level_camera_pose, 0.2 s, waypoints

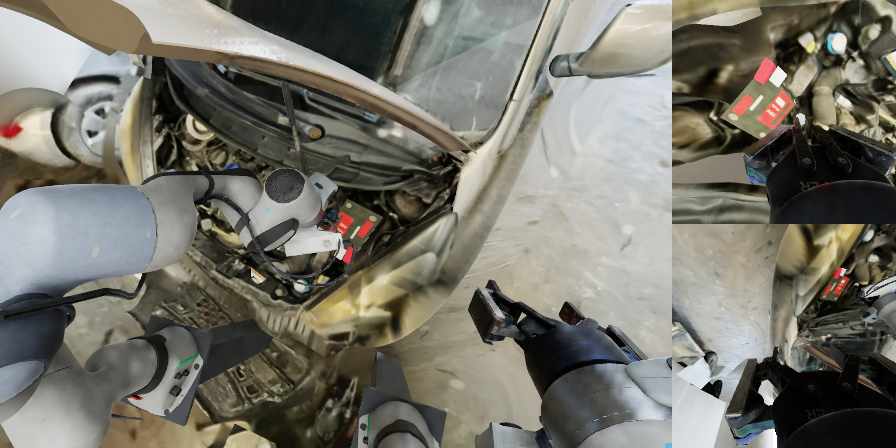R 185 426 -9, 11 88 47, -96 -3 29, 88. L -159 844 179, 0 100 -1, -99 0 -13, 15. Camera 1631, -13 97 21, 99 13 0
R546607248511588547404497529088 L460711295500600499401500487015

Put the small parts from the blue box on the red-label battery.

L475712293500600500401500488000
